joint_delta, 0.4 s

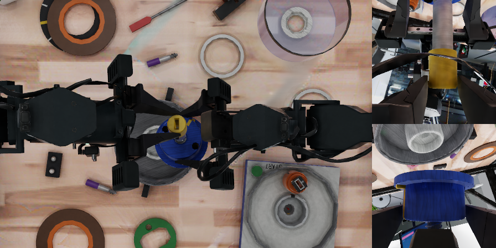R joints 0 94 51 14 -7 11, -21 10 164, -12 87 -48, -98 -1 22, 74. L joints 2 77 63 -12 3 168, 3 24 279, -3 -89 -46, 97 9 -22, 28. Camera 4 6 856, 0 0 -100, 1 -100 0

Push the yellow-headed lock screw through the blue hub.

R500500500500500500458 L495501489510493495472
